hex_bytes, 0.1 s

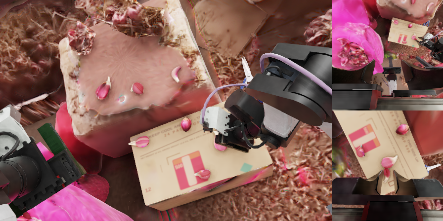R -108 905 299, -71 69 13, 18 -1 98, 33. L -365 507 121, -21 89 40, 88 0 47, 84. Camera 1114, -28 87 40, 95 31 0

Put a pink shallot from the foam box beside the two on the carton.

84383672F7A07F4856A1084F8CB9027CA8318492C0
